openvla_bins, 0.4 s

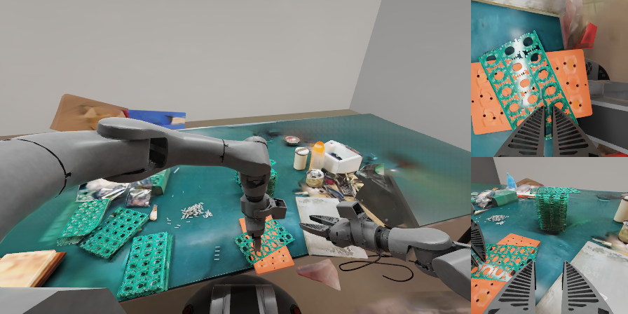R 272 243 711, -48 11 87, 82 -29 49, 52. L 75 322 686, 7 86 50, 8 50 -86, 12. Base. Camera 654, 0 -86 -50

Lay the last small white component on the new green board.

128 128 128 128 128 128 115 119 122 122 126 128 128 26 128 128 128
